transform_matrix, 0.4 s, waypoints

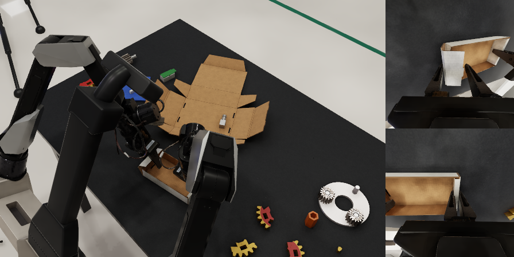R 301 -109 21, 15 0 -99, 19 -98 3, 9. L 268 47 35, 19 -38 -91, 12 -91 41, 46. Camera -106 -516 964, 45 47 -76, 72 -69 0
right matrix: 0.971 0.190 0.146 0.301 0.192 -0.981 0.002 -0.109 0.144 0.026 -0.989 0.021; gripper: 0.009
left matrix: 0.974 0.123 0.192 0.268 0.189 -0.906 -0.379 0.047 0.127 0.406 -0.905 0.035; gripper: 0.046

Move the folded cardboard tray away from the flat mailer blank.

right matrix: 0.971 0.190 0.146 0.301 0.192 -0.981 0.001 -0.109 0.143 0.028 -0.989 0.021; gripper: 0.000
left matrix: 0.971 0.066 0.230 0.267 0.196 -0.768 -0.609 0.055 0.136 0.636 -0.759 0.043
